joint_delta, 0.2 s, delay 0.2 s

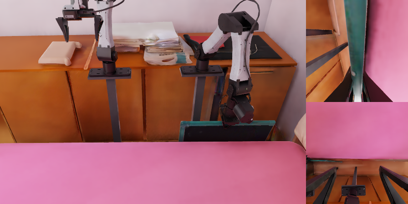R joints -13 77 98 -84 -6 -11, 274 -273 504, 46 1 -89, -1 -100 -1, 98. L joints 14 130 56 -26 -3 -73, 259 303 63, -19 1 -98, 98 -5 -19, 13. Camera 1131 -75 855, -80 4 -59, 5 100 0

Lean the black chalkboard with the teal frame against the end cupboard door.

L575359272655520582487
